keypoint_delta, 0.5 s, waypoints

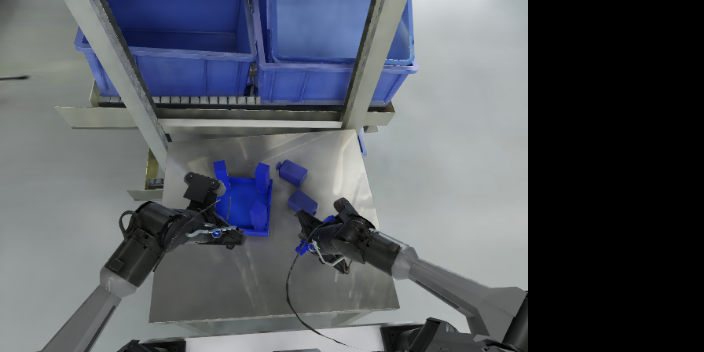R 94 761 247, -24 93 26, -60 -36 72, 30. L -102 657 246, 28 90 32, -91 15 38, 62. Camera 849, -2 87 49, 100 2 0

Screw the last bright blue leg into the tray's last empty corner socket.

R524508452424452571456462511 L500500500
